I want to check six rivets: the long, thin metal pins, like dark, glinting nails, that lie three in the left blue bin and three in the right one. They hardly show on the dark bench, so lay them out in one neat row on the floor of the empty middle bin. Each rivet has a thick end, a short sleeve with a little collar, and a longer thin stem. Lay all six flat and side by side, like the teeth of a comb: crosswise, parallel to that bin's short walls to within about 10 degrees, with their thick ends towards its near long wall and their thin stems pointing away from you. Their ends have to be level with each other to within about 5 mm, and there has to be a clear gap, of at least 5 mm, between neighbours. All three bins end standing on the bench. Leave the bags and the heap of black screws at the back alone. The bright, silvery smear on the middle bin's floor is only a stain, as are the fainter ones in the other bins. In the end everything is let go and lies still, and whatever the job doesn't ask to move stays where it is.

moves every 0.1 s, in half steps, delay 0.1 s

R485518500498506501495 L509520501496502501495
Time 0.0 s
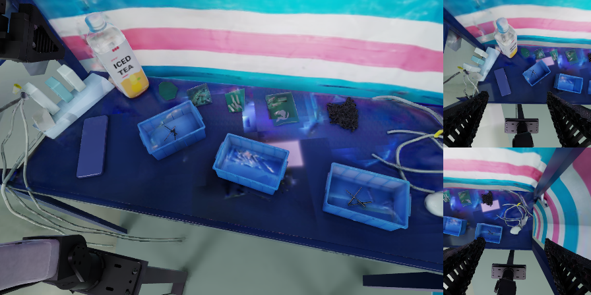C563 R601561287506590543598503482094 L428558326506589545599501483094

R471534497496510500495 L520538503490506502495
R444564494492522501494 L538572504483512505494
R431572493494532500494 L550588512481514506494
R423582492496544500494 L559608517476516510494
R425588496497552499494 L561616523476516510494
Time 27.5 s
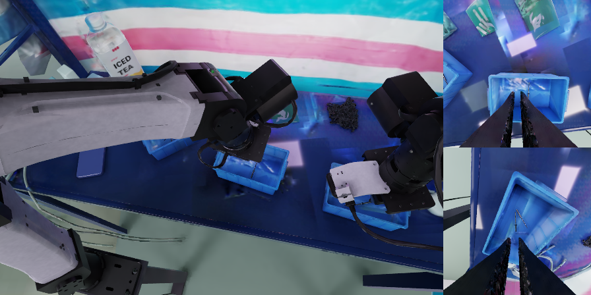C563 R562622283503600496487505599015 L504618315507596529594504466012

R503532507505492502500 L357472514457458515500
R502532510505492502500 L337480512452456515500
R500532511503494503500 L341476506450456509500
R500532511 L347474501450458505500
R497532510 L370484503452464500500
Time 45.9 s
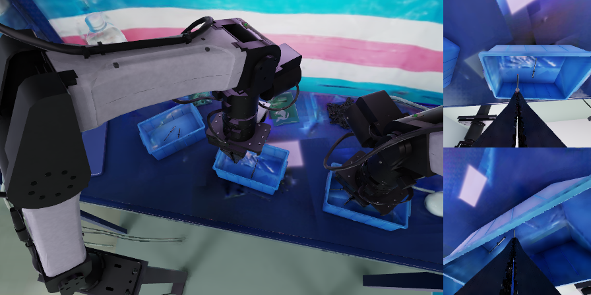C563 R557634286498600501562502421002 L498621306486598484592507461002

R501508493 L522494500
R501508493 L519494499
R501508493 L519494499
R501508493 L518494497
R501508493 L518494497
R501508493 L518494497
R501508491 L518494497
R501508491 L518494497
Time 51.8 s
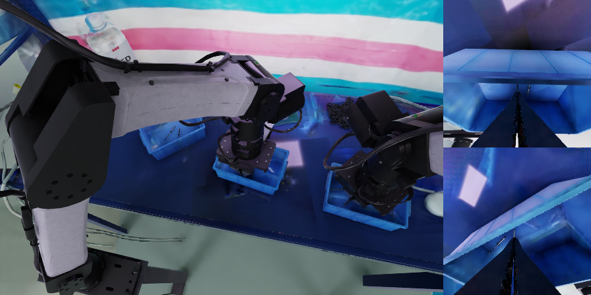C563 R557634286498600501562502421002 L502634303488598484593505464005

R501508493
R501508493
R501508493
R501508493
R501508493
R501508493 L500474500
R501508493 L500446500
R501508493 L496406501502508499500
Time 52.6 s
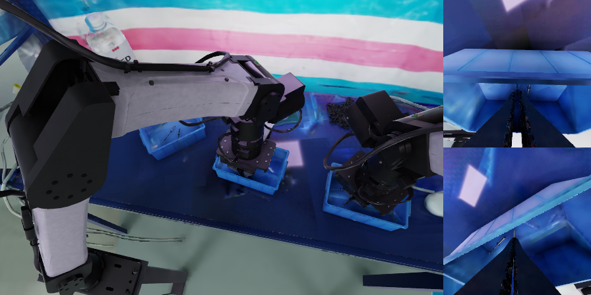C563 R557634286498600501562502421002 L502634303488598484593505464010

R501508493 L493368505502518499500
R501508493 L474364510504550499500
R501508493 L450372516506578498500
R501508493 L423402522506600498500
R501508493 L409426537510610498500
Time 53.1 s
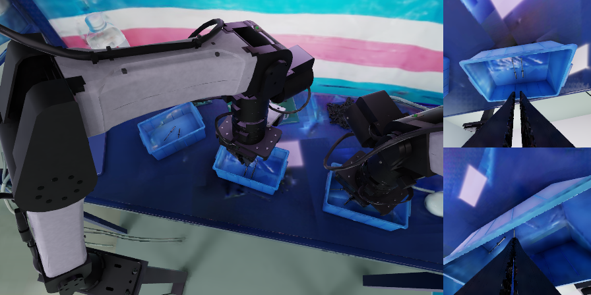C563 R557634286498600501562502421002 L503620305488598486583502444010

R501508493 L400448551511614496500
R501508493 L396464552512616497500
R501508491 L408470554510620494500
R501508493 L421472560513622488500
R501508493 L427472566513624484500
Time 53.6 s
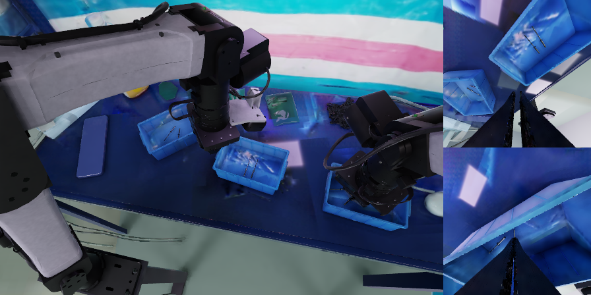C563 R557634286498600501562502421002 L487616311485599493533498406010

R501508493 L427472566513624484500
R501508493 L430474567513624484500
R501508493 L432478566511624485500
R501508491 L438490566509624486500
R501508493 L443502566509624486500
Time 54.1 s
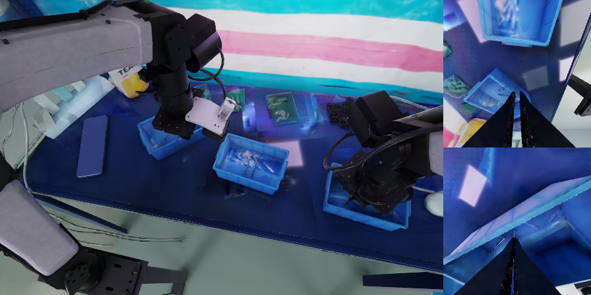C563 R557634286498600501562502421002 L474617320493600498466496406010

R501508493 L458512558508604488500
R501508493 L474520549507584491500
R501508491 L492514533506556493500
R501508491 L499510518503534497500
R501508491 L499502507503520497500
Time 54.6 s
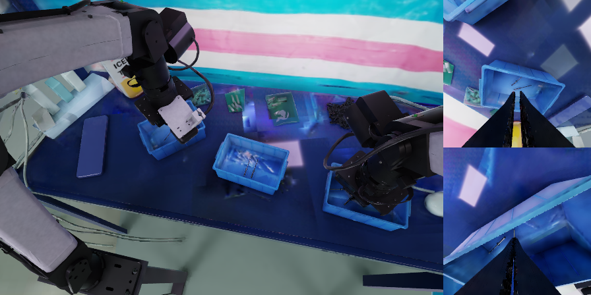C563 R557634286498600501562502421002 L468621327499600502425501434010

R501508493 L498498505501510497500
R501508493 L495496504501506497500
R501508493 L495494504
R501508493 L495494504
R501508493 L495494504
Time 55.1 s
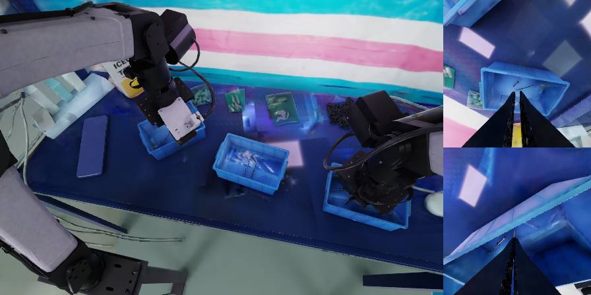C563 R557634286498600501562502421002 L468622328500600503421501439010

R501508493 L495494504
R501508493 L494494502
R501508493 L494494502
R501508493 L494494502
R501508493 L494494502
R501508493 L494494502
R501508493 L496494501
R501508493 L498494501
R501508493 L500494500
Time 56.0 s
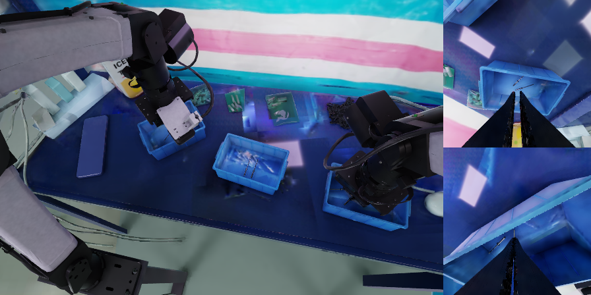C563 R557634286498600501562502421002 L467622328500600502421502439010

R501508493 L500494500
R501508493 L500494500
R501508493 L500494500
R501508493 L500494500
R501508493 L500494500
R501508493 L500494500
R501508493 L500494500
R501508491 L500494500
R501484493 L498506501502500499524
R501458493 L496516501502500499524
R501412493496498500500 L496528501502500499513
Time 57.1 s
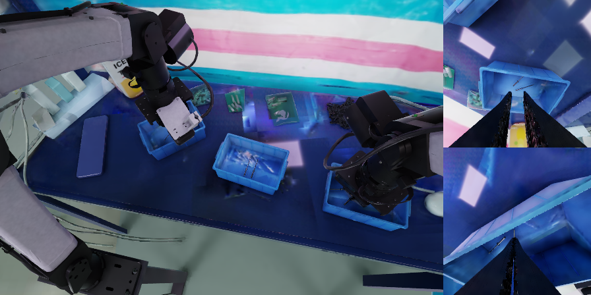C563 R557634286498600501562501421002 L467622328500600502421501439028

R499368496497494499500 L498532505
R464352517503480501500 L501534508
R432358523503466501500 L502534510
R396408525497456499500 L502534510
R372458525492452497500 L501536508
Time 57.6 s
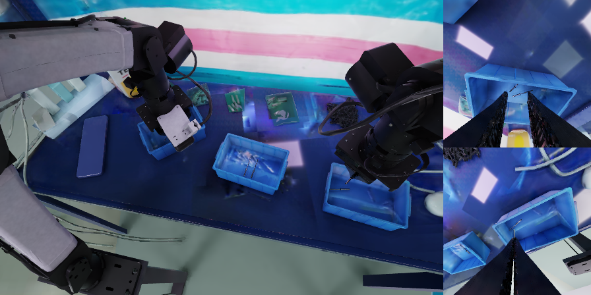C563 R551614293497600504569505428002 L466627327501600502421502439034

R369496529489454494500 L501536508
R368502536491454495500 L502536506
R376504539497456497500 L502536506
R384512538500458500500 L501536504
R419522519499470498500 L501536502
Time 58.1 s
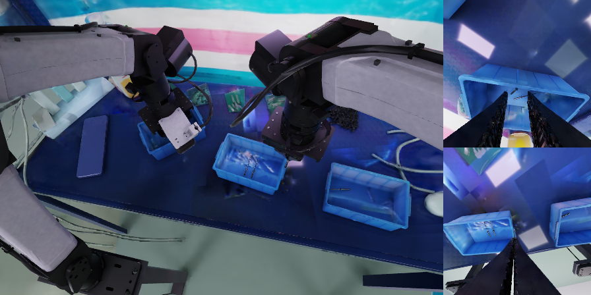C563 R523616303498600499588502452002 L466629328502600505421504439034

R447526508497480497500 L500534500
R472508500499488498500 L497532499494502502500
R482490503503494501500 L497530499494502502500
R486480502505496502500 L499530498494502502500
R486478502505496502500 L499528498495500504500
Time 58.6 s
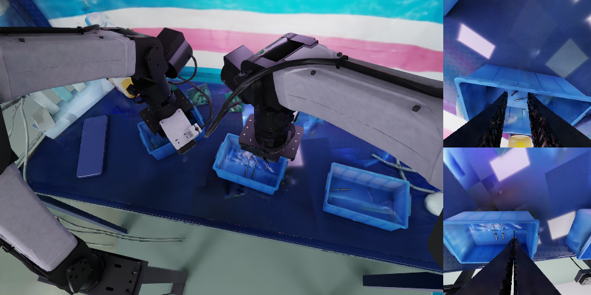C563 R516623304500600496592498461002 L466630328502600505420505440034

R486478502505496502500 L501528497495500504500
R486478502505496502500 L499528498495500504500
R486478502505496502500 L499528498495500504500
R486478502505496502500 L499526498495500504500
R486478503 L499526496495500504500
R493482503 L499526498495500504500
R500488500 L499526498495500504500
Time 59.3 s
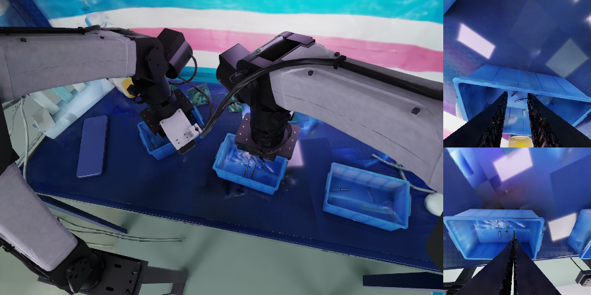C563 R514622305499600498593500463002 L466631328502600505420505440034

R506492498 L499526496495500504500
R506492498 L499526498495500504500
R506492498 L499526498
R506492498 L499526496495500504500
R506492498 L499526498495500504500
R506492498 L499526498
R506492498 L499526496495500504500
R504492499 L499526498
R502492499 L499526498
R502492499 L499526498
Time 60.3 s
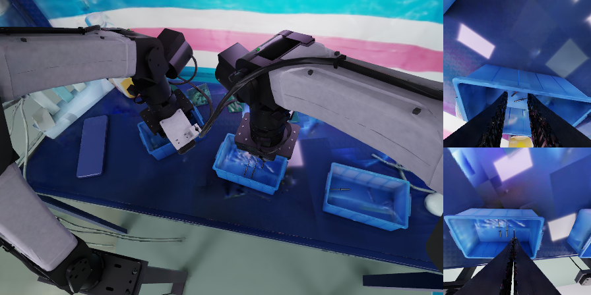C563 R514621304499600498593500463002 L466631328502600505420505440034

R501492502 L499526496
R501492502 L499526498
R501492502 L499520498
R501492502 L499516498
R499492503 L499514498
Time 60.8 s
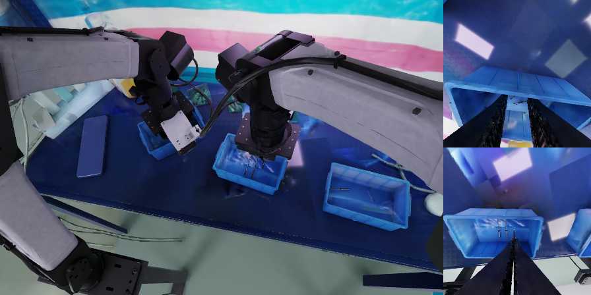C563 R514621304500600498593499463002 L466632328502600504420504440034

R501492502 L499514498
R495514498 L499516498
R493530494 L499518498
R491536495 L499520498
R491546493 L499520496
R488544498503504503500 L499520496
R488544498 L499520496
R489538500503506503500 L499518498
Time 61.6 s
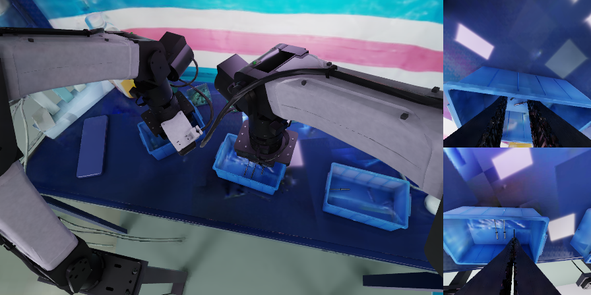C563 R514625303500600497594499465002 L466633328502600504420504440034

R490536502501506502500 L499518498
R494538500 L499518498
R496542500 L499516498
R497542497 L499516498
R499544496 L499516498
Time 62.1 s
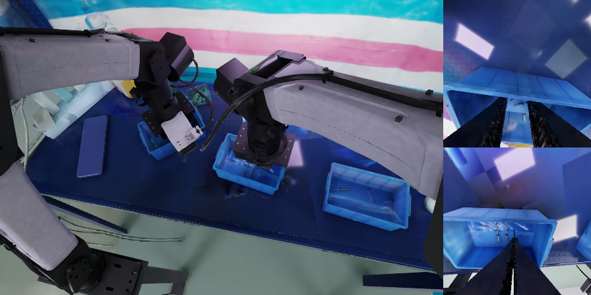C563 R513627303499600499594501465002 L466633328502600504420504440034

R499546496497506499500 L499516498
R498546494497506499500 L499516498
R500546494497506499500 L499512498
R500542494497506499500 L499506498
R498540494497506499500 L500506500
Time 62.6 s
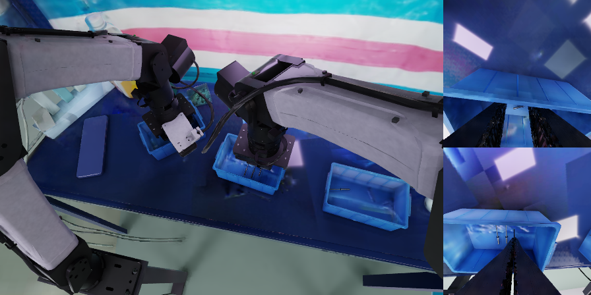C563 R513628303498600500594501465002 L466634328501600503420503440034

R499536496497506499500 L500506500
R499536496497506499500 L500506500
R500536494497506497500 L500506500
R500536494497506497500 L500506500
R500536494497506497500 L500506500
R500536494497504497500 L500506500
R500536496497504497500 L498506501
R502532495497504497500 L498506501
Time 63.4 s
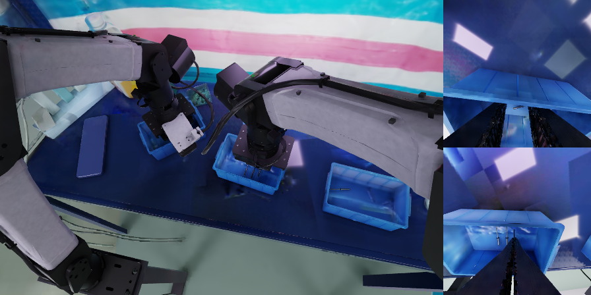C563 R512630303498600500593501464002 L466634328501600503420503440034

R503528497 L498506501
R501524497 L498506501
R502524495 L498504501
R502524495 L498506501
R502524495 L498506501
R502524495 L498504501
R503524497 L498506501
R501522497 L498506501
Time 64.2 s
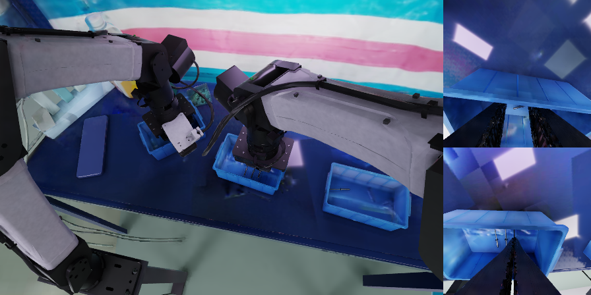C563 R512631303499600499593501464002 L466634328501600503420503440034

R499516498 L498504501
R500508500 L498506501
R500506500 L498504501
R500506500 L498504501
R500506500 L498506501
R500506500 L498504501
R500506500 L498504501
R503506501 L498506501500500500495
R505506502 L498508501500500500495
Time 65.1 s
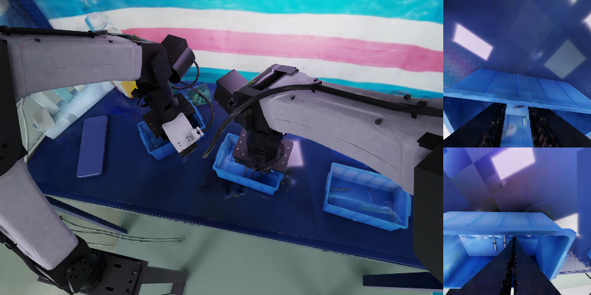C563 R512633303499600499593500463002 L466634328501600503420503440033

R505504502 L499508498498500501494
R505502502 L499508496499500503494
R504502500 L497508497499500503494
R504502500 L496508495499500503494
R504502500 L494508496499500503494
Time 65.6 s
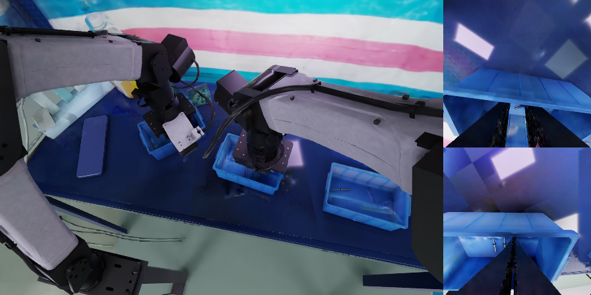C563 R512633303499600499593500463002 L466634328502600504420504440023

R503502501 L496508495499500503494
R503500503 L496508495497500503494
L496508495497500503494
L494508496499500503495
L494508496497500503495
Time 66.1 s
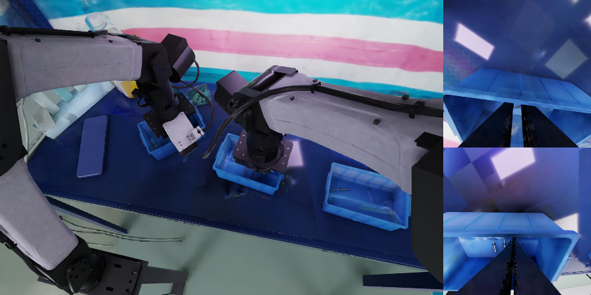C563 R513633303499600499593500463002 L466634329502600504420504440013

L494508496497500503495
L495508493497500503495
L495508493497500503495
L494508491
L493508492
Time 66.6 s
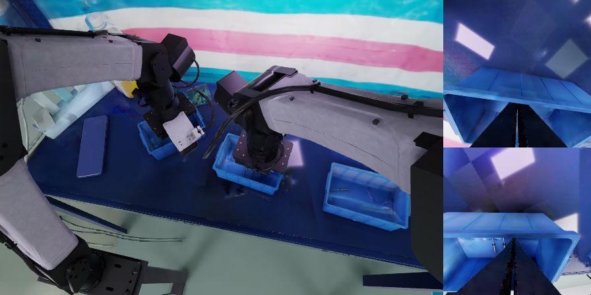C563 R513633303500600498593500463002 L467634329502600504420504440003

L493508492
L493508492497500503507
L494508491
L494508491
L493508492
R500500500501500502514 L491482495
R500500500501500502508 L488458498
R500476500 L487416501497492503500
R500454500 L487376505497482503500
R502414499500494500500 L495366498498450501500
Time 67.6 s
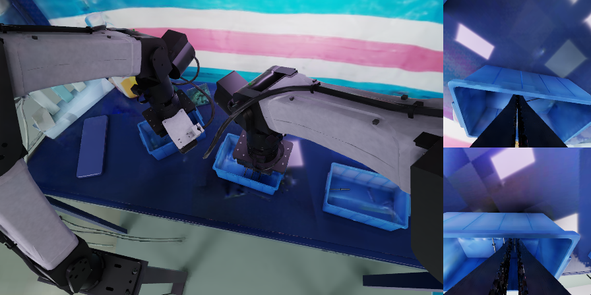C563 R513633303500600498593500463011 L467631330502600504421503439003

R504374499500490500500 L501374480496422501500
R522372489499460498500 L516400453494402502500
R543384474498434494500 L534418441494392502500
R570412459497412493500 L553438433498388501500
R581426461500402494500 L559446438500384500500
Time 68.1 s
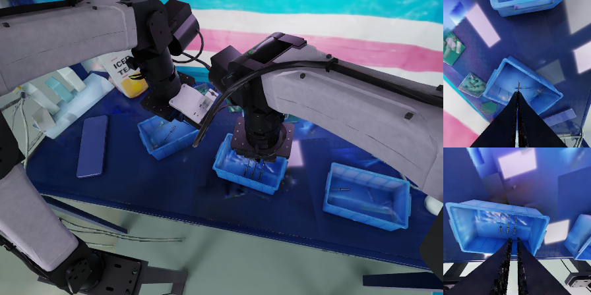C563 R513620303501600497598498481011 L472618329498600502456501410003

R589446460500396496500 L557450445504380499500
R589462460501394493500 L557452449506376498500
R585474464504392494500 L560454452506376498500
R577476471508390499500 L563456453506376498500
R572476480512390504500 L565462457506376498500
